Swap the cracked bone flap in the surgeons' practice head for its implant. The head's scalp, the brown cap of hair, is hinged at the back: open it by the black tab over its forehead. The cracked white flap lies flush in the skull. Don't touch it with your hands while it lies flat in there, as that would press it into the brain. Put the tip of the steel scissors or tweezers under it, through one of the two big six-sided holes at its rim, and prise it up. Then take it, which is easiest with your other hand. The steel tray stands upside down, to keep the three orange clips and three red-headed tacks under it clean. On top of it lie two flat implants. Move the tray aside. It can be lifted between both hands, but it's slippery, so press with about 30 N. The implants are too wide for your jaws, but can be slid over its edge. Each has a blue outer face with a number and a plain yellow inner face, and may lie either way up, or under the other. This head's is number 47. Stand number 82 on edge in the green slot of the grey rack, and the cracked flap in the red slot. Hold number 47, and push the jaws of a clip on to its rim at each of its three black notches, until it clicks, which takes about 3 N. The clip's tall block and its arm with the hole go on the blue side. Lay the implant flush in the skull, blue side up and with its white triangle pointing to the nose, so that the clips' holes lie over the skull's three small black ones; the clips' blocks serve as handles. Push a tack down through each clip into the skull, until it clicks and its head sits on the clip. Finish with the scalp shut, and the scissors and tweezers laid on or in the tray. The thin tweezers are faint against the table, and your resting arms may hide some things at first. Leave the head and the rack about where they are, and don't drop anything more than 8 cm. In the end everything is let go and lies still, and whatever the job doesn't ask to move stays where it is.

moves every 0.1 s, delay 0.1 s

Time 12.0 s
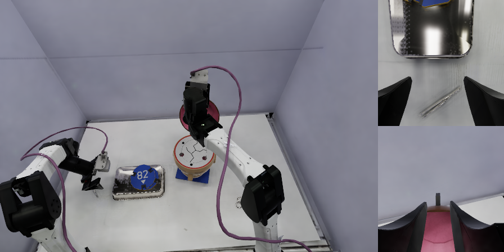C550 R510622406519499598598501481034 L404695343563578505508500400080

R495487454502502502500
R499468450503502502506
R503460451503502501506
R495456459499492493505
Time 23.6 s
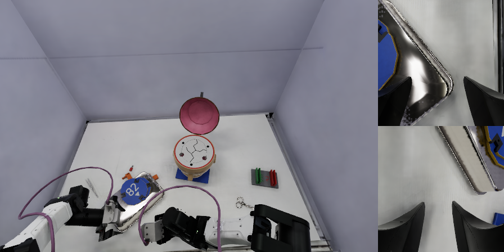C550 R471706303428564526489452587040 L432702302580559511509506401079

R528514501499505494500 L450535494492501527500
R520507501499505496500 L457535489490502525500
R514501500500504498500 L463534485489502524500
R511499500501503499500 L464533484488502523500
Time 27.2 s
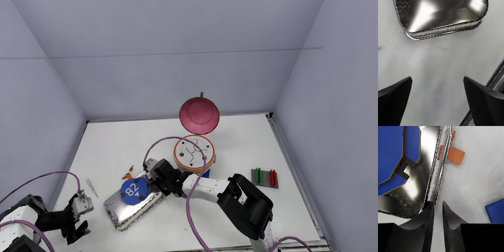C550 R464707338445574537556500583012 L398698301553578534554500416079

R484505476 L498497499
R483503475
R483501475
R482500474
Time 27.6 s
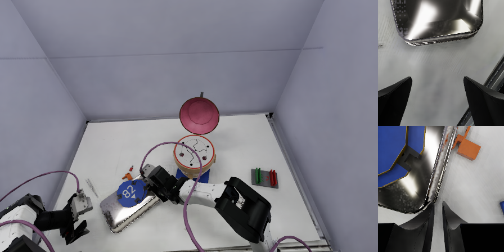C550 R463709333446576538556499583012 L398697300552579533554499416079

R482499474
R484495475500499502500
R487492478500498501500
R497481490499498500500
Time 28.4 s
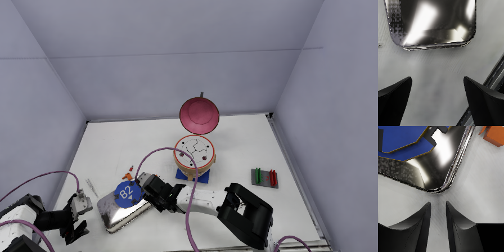C550 R462706324448579532552499585036 L398697300552579533554499416079

R491476509498441487530
R490499500495431489526
R494519491492427489514
R499522488490431496500
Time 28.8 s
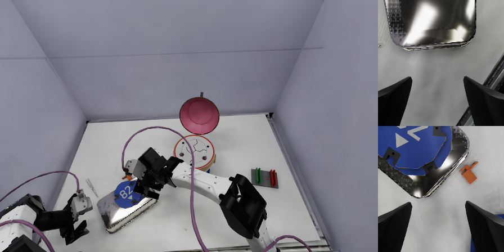C550 R456693334443582511510494599080 L398697300552579533554499416079

R498512490490437504500
R495502493492453509500
R493498495494467510500
R497501488494479507500
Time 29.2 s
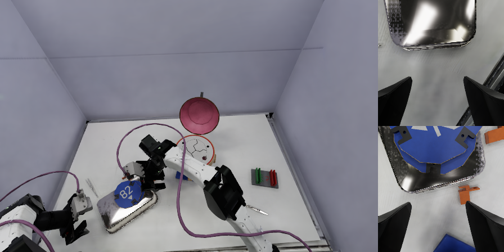C550 R455696338447582479461498592080 L398697300552579533554499416079

R497502485495486504500
R497503485495490503500
R497503488495493502500
R496503489495494502500
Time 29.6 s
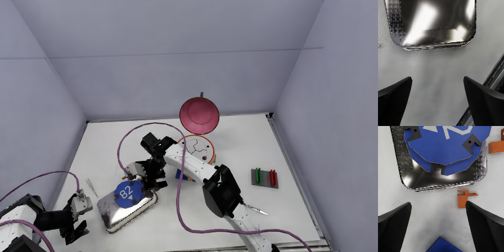C550 R455696338447580473451497587080 L398697300552579533554499416079

R496503490495495502500
R496504492496496501500
R498504494497497501500
R499502496
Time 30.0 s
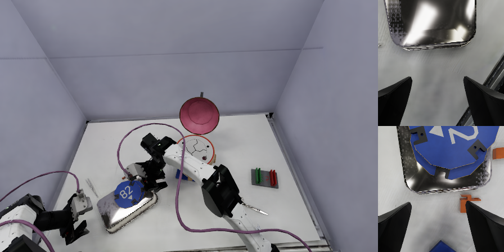C550 R454697336447578468448500586080 L398697300552579533554499416079

hold
hold
hold
hold
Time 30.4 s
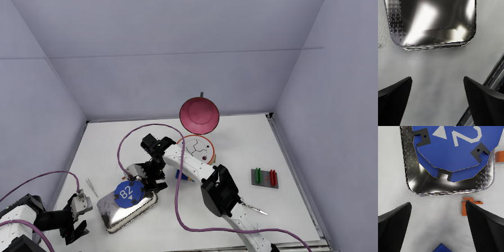C550 R454697335447578466447500585080 L398697300552579533554499416079

R504509505499497498500 L502511512504496499500
R507519510499493496500 L504522524508492498500
R500526517500493498500 L511532522507492496500
R498532522501495499500 L520538515505494494500
R499530512 L519533510503496494500
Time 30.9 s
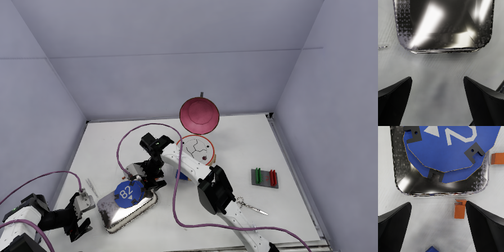C550 R452701339448578465443499582080 L398703304550577539558503419079

R497522504 L515528508502497496500
R495512496 L515519506501499496500
R494509493500499500500 L517514504500500496500
R494504495 L516508501500500496500
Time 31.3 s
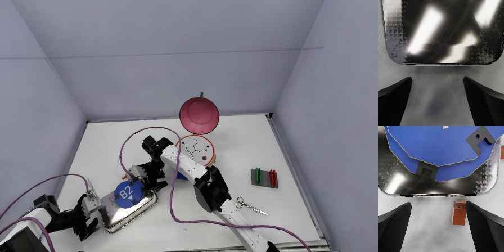C550 R453709341450579463442502581080 L401710306551576540560502420079

R494499496 L514506499500500496500
R495498496 L511505497500499496500
R496498497 L511504496500500496500
R496498497 L511504496499500496500
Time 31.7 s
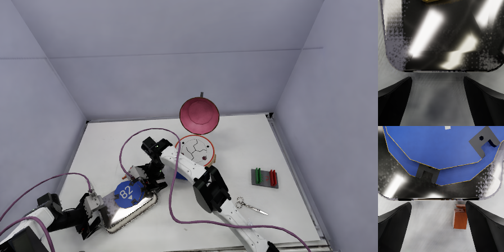C550 R452710340450578463441501581080 L402711308551576541560502420079

R497498497 L511504495499500496500
R497498497 L510503496499500497500
R498498498 L506501498
R499496500 L502499500
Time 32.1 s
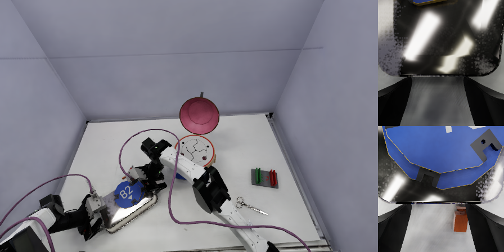C550 R452710339451578463441501581080 L404712306554575540560499420079

R499495501
R500495501
R500495501
R500496501
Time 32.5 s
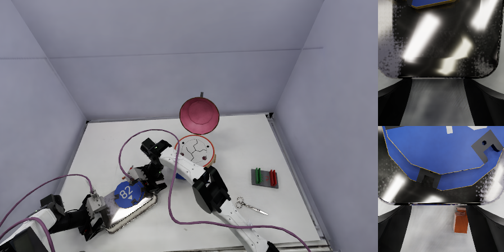C550 R451711339451578462441501581080 L405712306554574540560500420079

R500496501
R493494494499499502500 L504498503502501498500
R486492488498498504500 L509496506503501496500
R481490483497497506500 L512494508504501494500
R476488479496495508500 L513492508505501493500
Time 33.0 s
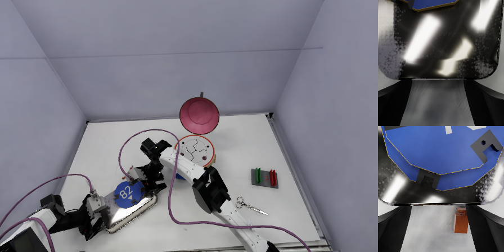C550 R451711339451578463441502581080 L405712307554574540560500420079

R457478456491490516500 L525482515510502485500
R438468434486484524500 L538471521516504476500
R424457412481478531500 L547459526521505469500
R411446390476473538500 L557448531525506461500
R409434386475471542500 L560440531526506459500
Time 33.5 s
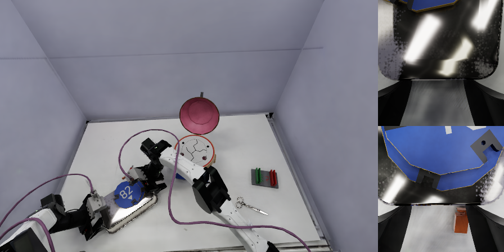C550 R451711339451578463441502581080 L405712307554574540559500419079

R406421382473469547500 L563432532526506457500
R408416383473469548500 L565426532526507458500
R410411383472469549500 L566421532525508460500
R411405384472470550500 L568414532525509461500
R413399385472470551500 L569407531525510461500
R417394385474471552500 L572402531526512462500
R420389386475472552500 L575397530526513462500
R425386387476473553500 L579395529526515462500
R430384387477474554500 L583393527527517462500
R437383387478476554500 L589393525527519462500
R443382387479478555500 L594392524527521462500
R452381387481480555500 L601392521527524462500
R460380387482482556500 L608391518527527462500
R470379387484485556500 L616390516527531462500
R479378386485487557500 L623389513527534462500
R488376385487490557500 L628391510527537460500
R487376381491490561500 L630417500520537452500
R500500500500500500500 L500500500500500500500
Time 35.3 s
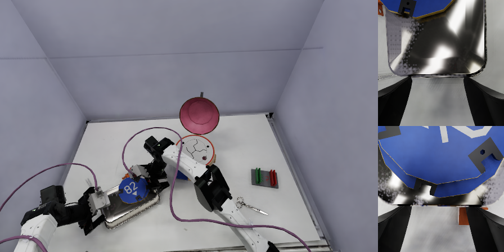C550 R455711341451578462446506584080 L408698310549574545553515417079

R500500500500500500500 L500500500500500500500
R488506523504500500500 L456510498497484510500
R507531505498500494500 L471510497496490506500
R515536496495500490500 L492507497497500504500
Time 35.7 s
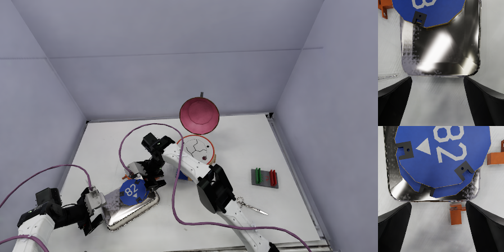C550 R451702340444575464445499583080 L409697310553570547555513418079

R513532498496500492500 L495505498498501504500
R512529500497500493500 L495505498498501504500
R512529501497501493500 L495505498498501504500
R510528499497500493500 L496505498498501503500
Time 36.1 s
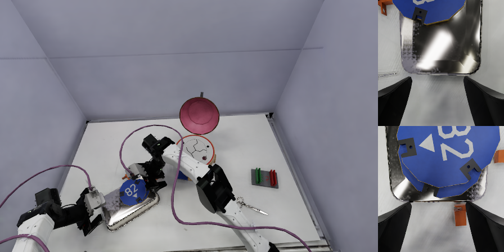C550 R452704339446576463445501583080 L408698310552571547556513418079

R509525499497500494500 L497503498
R505513500499500496500 L499502499
R501497502
R499489503
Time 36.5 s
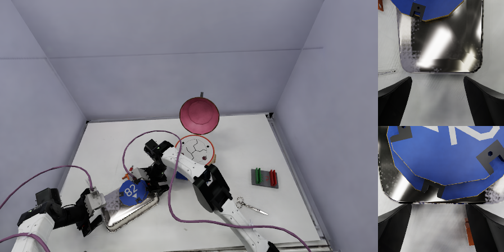C550 R455713338452578460445509583080 L407699309551573545555513417079

R499489503
R496489505503499504500 L494505497497500495500
R492488506505498507500 L487510493493499490500
R492488509506499508500 L484516496493498491500
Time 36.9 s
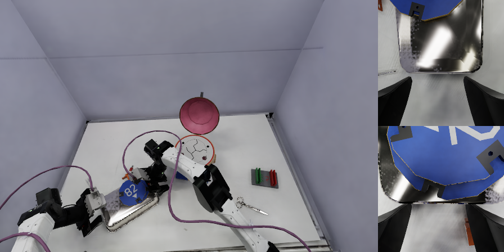C550 R455713338452578460445509583080 L407700309551574544554512417079

R493488511506499510500 L486515503497497493500
R492487511505500510500 L495511509503500497500
R492487512505500511500 L497511512506500499500
R492488510504500510500 L502515510504499498500
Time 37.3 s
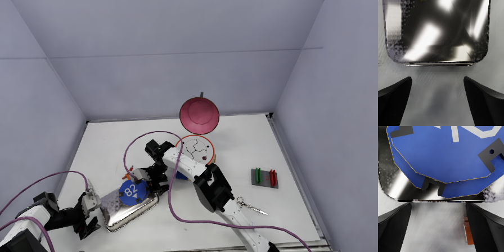C550 R455714339450578461444505583080 L403707307555574539557501418079

R493489506503500508500 L506517506502498497500
R492489504502499507500 L510511506502499497500
R492488503502499506500 L512506507502499496500
R493488503501499506500 L510501506501499496500
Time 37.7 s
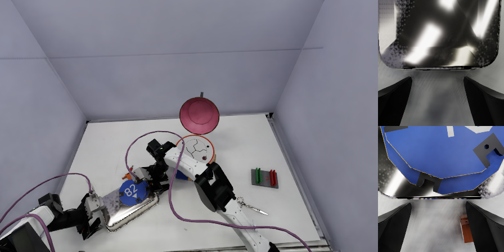C550 R455714340448577463444502583080 L403712308555574539556502417079

R493488503501500506500 L507499505501498496500
R493488502501500506500 L505498504501497496500
R493488502501500506500 L505498503501497495500
R494488501501500505500 L505498502500497495500
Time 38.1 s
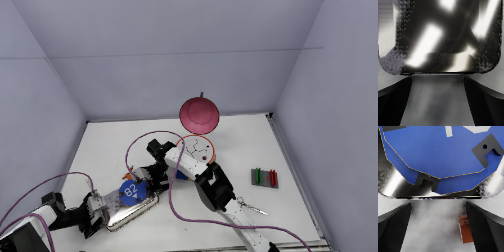C550 R455714341447576463444501583080 L404712309555574539555503417079

R495489501501500504500 L506498501500498495500
R496491500 L505498501500498496500
R498495500 L504499501500498497500
L502499500
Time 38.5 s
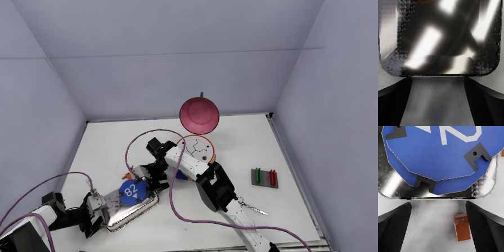C550 R453711341444574464444498583080 L405712309556572540557501418079

R501503499
R501503499
R501503499
R501503499
R501503499
R501503499
R501503499
R501503499
R501503499
R500507495498500498500 L501500500501501500500
R499510491496500496500 L501500499
R493507486496499499500 L505498501502502498500
R487504483495498501500 L509496503503502496500
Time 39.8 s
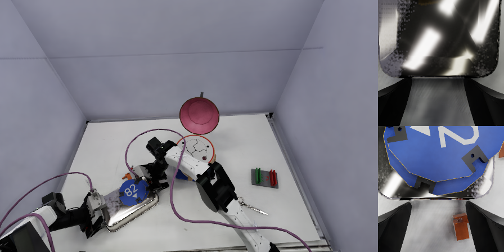C550 R453710341444574464444498583080 L406712309557571540557500418079

R481502480495496504500 L512494505504503495500
R477499477495495506500 L513493505504502494500
R465492463492491511500 L521486508507503489500
R451484449489487517500 L529480512510504483500
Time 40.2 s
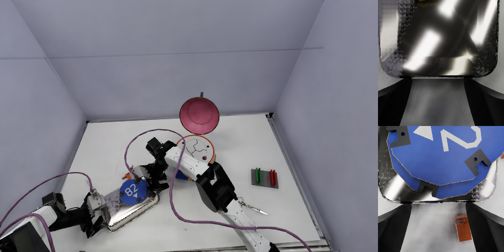C550 R453710340444574463444499583080 L406712309558570541557501418079

R439474433486482523500 L537472515513504477500
R428464418483478529500 L545464518516505471500
R424453414482476532500 L547457520517505469500
R420441410481475535500 L549450522519505466500
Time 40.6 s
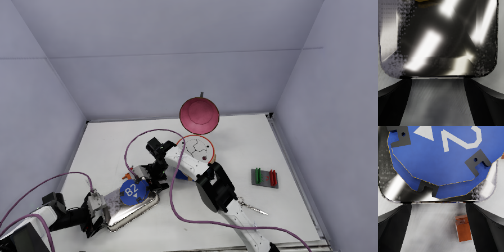C550 R453710340444574463444499583080 L406712309558570541556502417079

R421435410481475535500 L549444522519505467500
R422430411481475535500 L549438522519505467500
R422426410482475535500 L549431522519505467500
R423423410482476535500 L549427522518505466500
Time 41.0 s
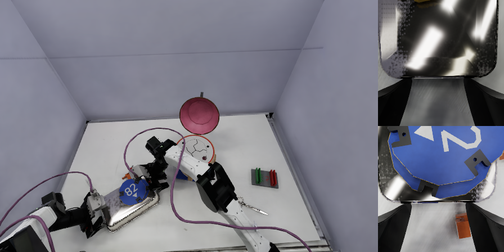C550 R453707340444574463444499583080 L407710309558570541556502417079

R425424409482476535500 L550428519517505466500
R427422407482476535500 L551428518517506466500
R430420406484478536500 L553433514517506466500
R433417405485479537500 L555438512516507466500
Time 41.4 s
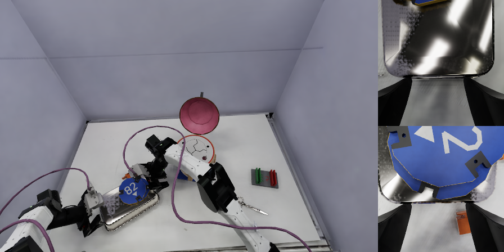C550 R454705339445574462444501583080 L407703309558570541555503417079

R438417404487481538500 L558445509515508466500
R438416407489482539500 L558449508515508467500
R439419411492483541500 L558451508515509468500
R439422416494484541500 L559453507515509468500
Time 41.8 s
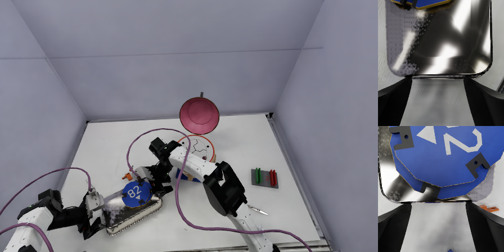C550 R460702333444574463448504585080 L412699305562570536550500414079

R442425419496484542500 L563456505515510468500
R443425423498485542500 L565458504514511468500
R445426427499485542500 L568459502513512469500
R446424433501485542500 L570459502512514468500
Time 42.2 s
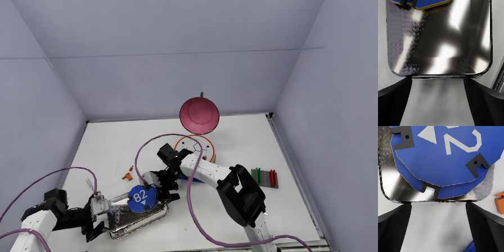C550 R469701325440574468457503590080 L418698303565570531541502409079

R447423441503485543500 L572459503512515469500
R447422448505486545500 L573459504512517469500
R447421455508486546500 L575458505512519470500
R445419463510486548500 L575457507513520470500
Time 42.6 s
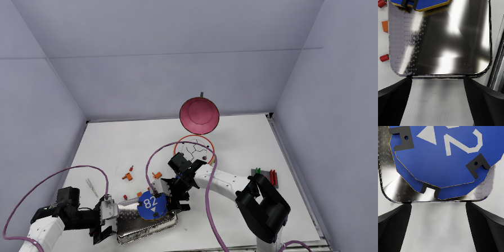C550 R481701316440576474467506594080 L428697300568569523530502405079

R444418471512486549500 L576455511514520471500
R443418479514485550500 L578453514516521471500
R442418487516485551500 L578449518517521470500
R441417493518485551500 L579447521519521469500
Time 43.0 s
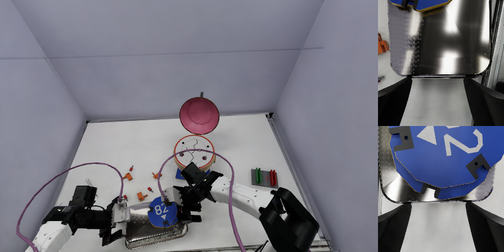C550 R491700309440577479477509597080 L437697297569571514521500402079

R438416499519484551500 L578445523520521468500
R436416504521483550500 L577443525521520468500
R431423509522482550500 L574449527521519467500
R428431511522481550500 L572453528522519466500
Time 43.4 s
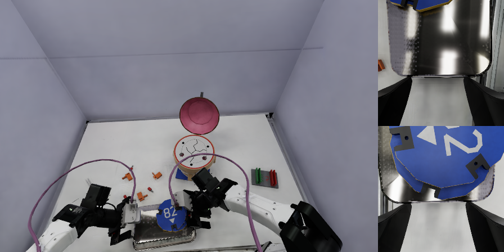C550 R500700304439577483484509598080 L445697297569572508513498401079

R421437514522480550500 L566460529522518466500
R415441518523479551500 L561463531523517466500
R412444521524479552500 L559462533525516466500
R411450521524479553500 L559460534526516465500
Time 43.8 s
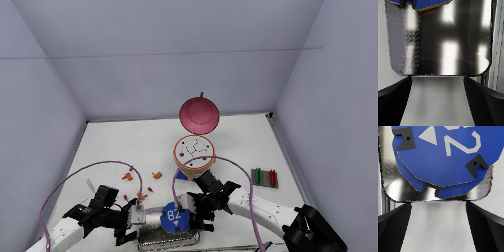C550 R503702303440578484486510599080 L448703296569572505512495401079

R428476521520484541500 L545474531521511474500
R444501520516489531500 L531491525515507484500
R461516517513492521500 L518499519511505491500
R479531513510494511500 L507507513508503498500
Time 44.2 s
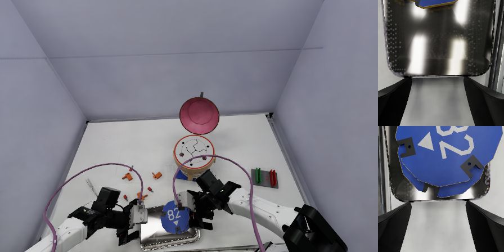C550 R501702305436576488488506599080 L449708298569572508515496401079

R496534508506498501500 L499508509506502502500
R519537502501503489500 L488513504503499508500
R528540499500504484500 L485512504502498509500
R533542499499505482500 L483512504502497510500
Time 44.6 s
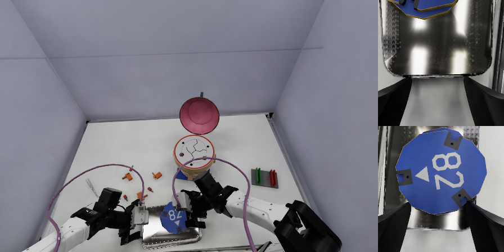C550 R493702306425565487482499598080 L450709298571570507513497401079

R537542499499505481500 L480511503502498509500
R542542499500505481500 L477509503502498508500
R541541500500505481500 L480507504503499507500
R540541500501504480500 L486505503503500506500
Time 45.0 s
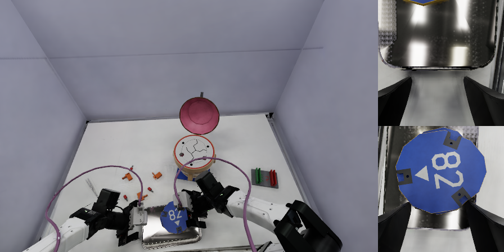C550 R494702307424564487483500599080 L446711298568573508515497401079

R537541498501503480500 L491504503503501505500
R535541498501503480500 L492504504503500505500
R535541498501503480500 L493504505503500505500
R535541497501503480500 L493504505503499505500
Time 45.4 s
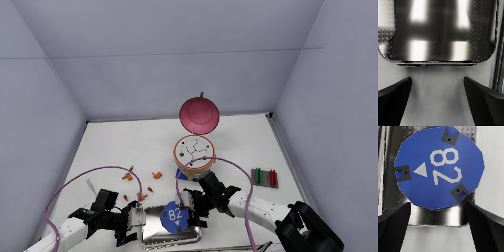C550 R495702307424563488484500599080 L445711297567574507514497401079

R535541497501503480500 L493504505502499504500
R535541498501503480500 L495503504502499503500
R535541498500503479500 L497502503
R535541498500503479500 L498501501
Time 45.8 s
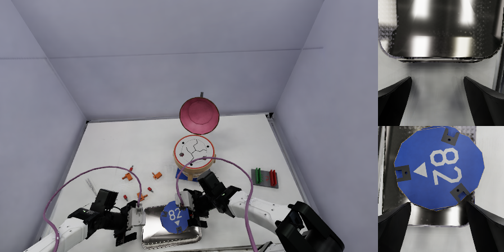C550 R495702307424563488484499599080 L444712298565576509515499401079

R535541498500503479500
R535541498500503479500
R535541498500503479500
R500500500500500500500 L500500500
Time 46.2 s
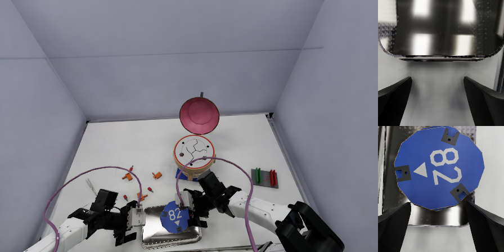C550 R495702307424563488484499599080 L443712298564576510515500401079

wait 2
R502503501
R501503502
R501503501
R501502500
R500502500
R501502500
R507492496498500497500 L500489494497501501500
R513482493496500495500 L498478487494501502500
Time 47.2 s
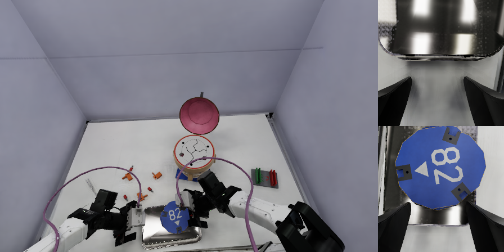C550 R495702307424564487484500599080 L443713298564576510515500401079

R516469493495502494500 L498464488495501502500
R516458498496503494500 L500452495497501501500
R521469483492509480460 L499450498495496502500
R529487465485515464460 L498453496491493503500
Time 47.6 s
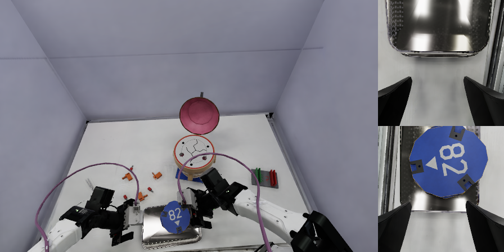C550 R499694305427567486486505599075 L443703298564576510515500401079

R544502445484520448460 L500460498480479509460
R556507435486522439488 L502465503470466514460
R567500446500525436492 L509472509464455518470
R572490460513526436500 L512479513462448522500
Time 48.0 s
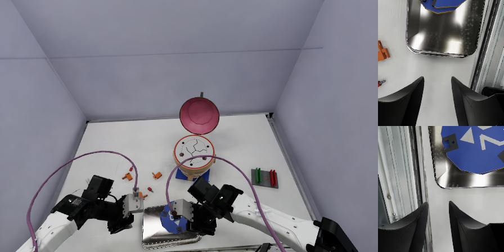C550 R508692289459589483501519598031 L445690300559580508530488405041

R560483483529524443500 L517484515465443524500
R547480501541521448500 L522484518470440525500
R521482516553515460500 L530486523477438526500
R499483524561508469500 L535491525481436527500
